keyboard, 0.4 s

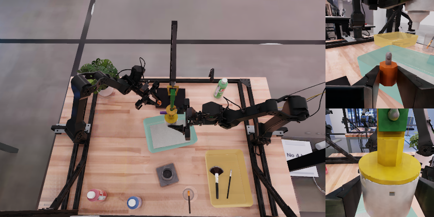R 26 815 329, -99 15 4, 4 0 100, 58. L -31 912 461, 80 9 -59, -59 -1 -81, 20. Camera 1025, -1 90 43, 100 1 0

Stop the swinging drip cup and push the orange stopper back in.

R> x13 L> d20 f9 s25 i1 x13
